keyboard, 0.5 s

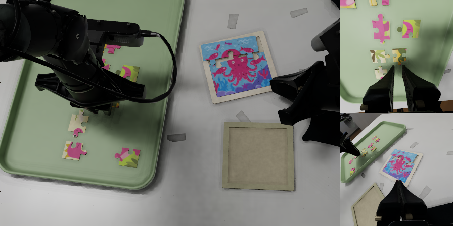R 75 675 306, -71 58 39, 66 38 65, 0. L -201 682 289, -1 100 -2, 98 1 -18, 15. Camera 709, -13 92 37, 99 14 0

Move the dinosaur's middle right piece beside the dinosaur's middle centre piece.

L> d3 f9 s4 x1
